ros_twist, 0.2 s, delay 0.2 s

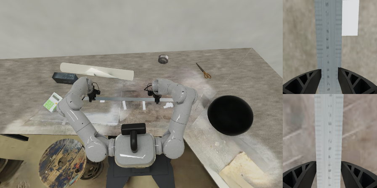R 439 -186 13, 4 0 -100, 100 -7 4, 31. L 478 367 13, 3 1 -100, -100 8 -3, 31. Camera -140 -47 1257, 46 0 -89, -4 -100 -2

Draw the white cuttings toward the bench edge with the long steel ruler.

right_twist: {linear: {x: -0.104, y: 0.005, z: 0.001}, angular: {x: 0.00, y: 0.05, z: 0.00}}
right_gripper: {position: 0.000}
left_twist: {linear: {x: -0.110, y: 0.006, z: 0.001}, angular: {x: 0.01, y: 0.05, z: 0.01}}
left_gripper: {position: 0.000}
